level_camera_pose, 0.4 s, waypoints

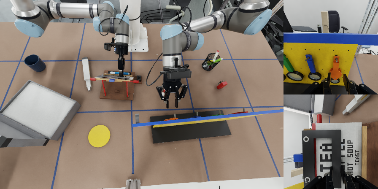R -93 684 443, -3 59 -81, 2 81 59, 26. L 163 558 202, 8 64 -76, -99 0 -11, 40. Camera 804, 4 91 41, 100 -5 0
R477671361497559419502581559026 L541639301508564424401500489040

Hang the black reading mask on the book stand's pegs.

R477670362497559419502581559046
